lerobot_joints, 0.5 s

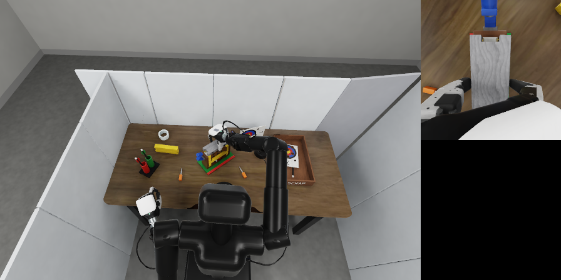R joints -106 -20 121 11 42 15 -6, 530 18 169, -11 11 -99, 79 61 -2, 55, tips -5 102 187, -5 177 181, -14 122 115, -33 124 111, -52 127 109. L joints 47 0 8 -39 57 5 15, 261 321 130, 85 -16 -50, 52 44 74, 0, tips 9 134 172, 7 153 170, 17 124 115, 36 124 110, 55 128 108. Camera -186 30 1253, 57 1 -82, 1 -100 -1
{"right_j1.pos": -105.6, "right_j2.pos": -20.2, "right_j3.pos": 121.4, "right_j4.pos": 10.5, "right_j5.pos": 41.6, "right_j6.pos": 14.9, "right_j7.pos": -6.0, "right_grip.pos": 53, "right_thumb_x.pos": -5.5, "right_thumb_y.pos": 102.1, "right_thumb_z.pos": 186.7, "right_index_x.pos": -4.7, "right_index_y.pos": 176.5, "right_index_z.pos": 181.1, "right_middle_x.pos": -14.1, "right_middle_y.pos": 122.1, "right_middle_z.pos": 114.6, "right_ring_x.pos": -33.3, "right_ring_y.pos": 124.2, "right_ring_z.pos": 111.3, "right_little_x.pos": -52.1, "right_little_y.pos": 127.2, "right_little_z.pos": 108.7, "left_j1.pos": 46.6, "left_j2.pos": -0.4, "left_j3.pos": 7.9, "left_j4.pos": -38.7, "left_j5.pos": 56.5, "left_j6.pos": 5.4, "left_j7.pos": 15.2, "left_grip.pos": 0, "left_thumb_x.pos": 8.7, "left_thumb_y.pos": 134.3, "left_thumb_z.pos": 172.4, "left_index_x.pos": 6.6, "left_index_y.pos": 152.5, "left_index_z.pos": 170.3, "left_middle_x.pos": 17.2, "left_middle_y.pos": 123.8, "left_middle_z.pos": 114.5, "left_ring_x.pos": 35.6, "left_ring_y.pos": 123.9, "left_ring_z.pos": 110.1, "left_little_x.pos": 55.0, "left_little_y.pos": 127.6, "left_little_z.pos": 107.9}

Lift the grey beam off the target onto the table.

{"right_j1.pos": -111.0, "right_j2.pos": -28.3, "right_j3.pos": 124.4, "right_j4.pos": -4.3, "right_j5.pos": 30.4, "right_j6.pos": 4.3, "right_j7.pos": -10.8, "right_grip.pos": 6, "right_thumb_x.pos": -5.5, "right_thumb_y.pos": 102.1, "right_thumb_z.pos": 186.7, "right_index_x.pos": -4.7, "right_index_y.pos": 176.3, "right_index_z.pos": 181.1, "right_middle_x.pos": -14.1, "right_middle_y.pos": 122.1, "right_middle_z.pos": 114.6, "right_ring_x.pos": -33.3, "right_ring_y.pos": 124.2, "right_ring_z.pos": 111.3, "right_little_x.pos": -52.1, "right_little_y.pos": 127.2, "right_little_z.pos": 108.7, "left_j1.pos": 46.6, "left_j2.pos": -0.4, "left_j3.pos": 7.9, "left_j4.pos": -38.7, "left_j5.pos": 56.5, "left_j6.pos": 5.4, "left_j7.pos": 15.2, "left_grip.pos": 0, "left_thumb_x.pos": 8.7, "left_thumb_y.pos": 134.1, "left_thumb_z.pos": 172.5, "left_index_x.pos": 6.6, "left_index_y.pos": 152.3, "left_index_z.pos": 170.2, "left_middle_x.pos": 17.2, "left_middle_y.pos": 123.8, "left_middle_z.pos": 114.5, "left_ring_x.pos": 35.6, "left_ring_y.pos": 123.9, "left_ring_z.pos": 110.1, "left_little_x.pos": 55.0, "left_little_y.pos": 127.6, "left_little_z.pos": 107.9}
